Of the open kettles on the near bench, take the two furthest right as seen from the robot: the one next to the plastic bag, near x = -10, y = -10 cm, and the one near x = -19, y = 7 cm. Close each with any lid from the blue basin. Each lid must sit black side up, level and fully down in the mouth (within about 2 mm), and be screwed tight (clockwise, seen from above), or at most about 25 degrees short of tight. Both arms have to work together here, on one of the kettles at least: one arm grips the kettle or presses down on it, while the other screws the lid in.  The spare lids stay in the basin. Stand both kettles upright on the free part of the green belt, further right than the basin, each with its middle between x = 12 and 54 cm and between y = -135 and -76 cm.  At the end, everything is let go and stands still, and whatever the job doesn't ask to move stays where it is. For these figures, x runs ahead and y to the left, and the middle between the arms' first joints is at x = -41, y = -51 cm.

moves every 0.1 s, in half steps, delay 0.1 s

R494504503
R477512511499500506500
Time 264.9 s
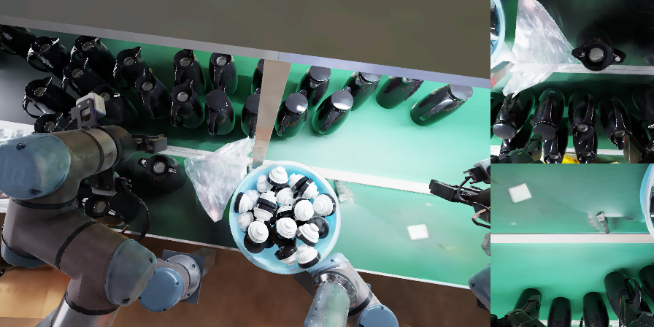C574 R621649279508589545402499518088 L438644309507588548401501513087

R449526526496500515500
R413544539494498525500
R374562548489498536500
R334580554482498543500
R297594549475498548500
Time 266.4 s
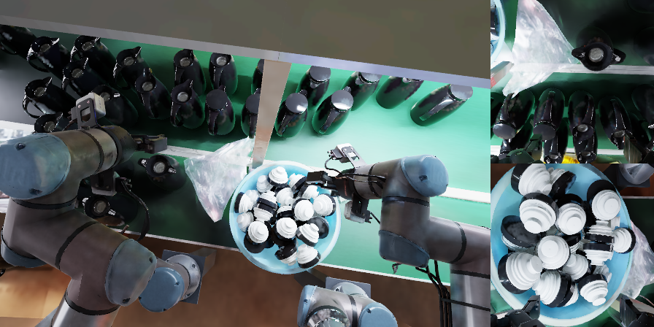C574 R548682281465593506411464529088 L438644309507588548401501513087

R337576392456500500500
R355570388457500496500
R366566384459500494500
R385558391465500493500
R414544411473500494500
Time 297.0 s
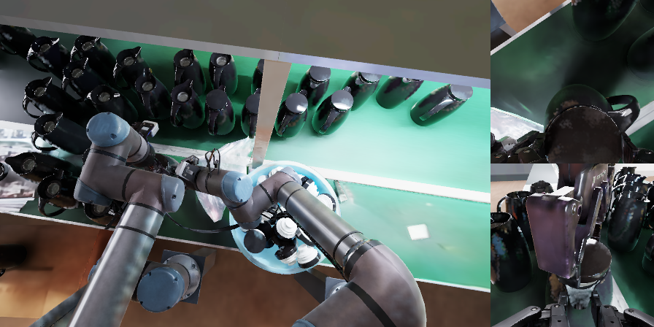C574 R437706301426562526534501594029 L425703305501600501427500568078

L500500500500612502490
L498500500502636502490
L498500502502626502490
L498500502502610502490
L500500500500500500490
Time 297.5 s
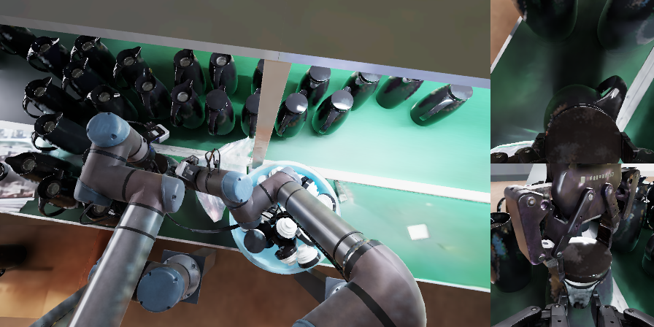C574 R437706301426562526534501594029 L425703305501600501465500594078

L500500500500500500490
L500500500500494500490
hold
hold
hold
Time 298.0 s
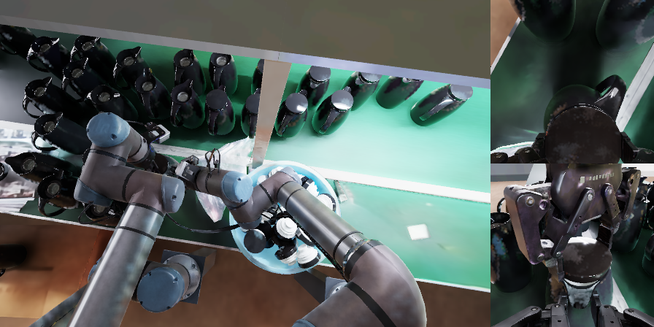C574 R437706301426562526534501594029 L425703305501600501466500594078

hold
L500500500500512500490
L500500500500524500490
L500500500500536500490
L500500500500544500490
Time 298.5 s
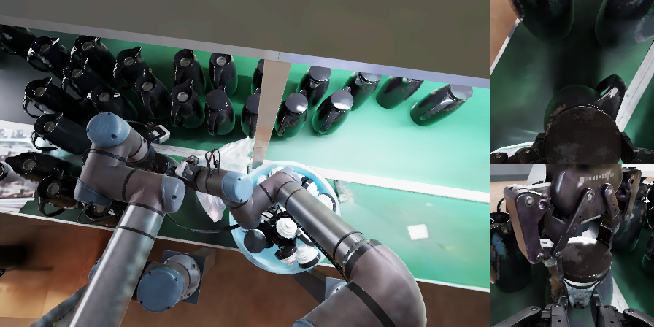C574 R437706301426562526534501594029 L425703305501600501469500595078

L500500500500548500490
L500500500500548500490
L500500500500550500490
L500500500500550500490
L500500502502550500490
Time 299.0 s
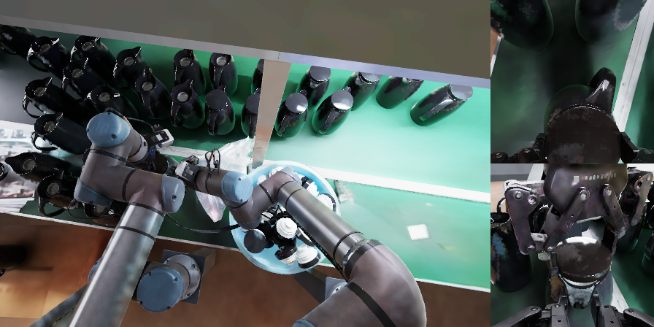C574 R437706301426562526534501594029 L426703305501600500492500600078

L500500502502550500490
L500500502502550500490
L500500502502550500490
L500498500500550500490
L500498500500550500490
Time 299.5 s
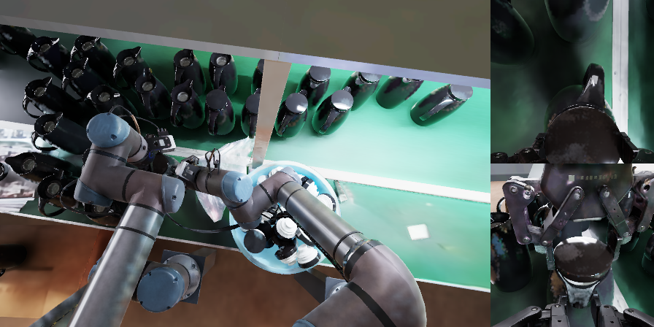C574 R437706301426562526534501594029 L426703305501600501518499598078

L500498500500538500490
L500500500500526500490
L500500500500516500490
L500500500500508500490
hold
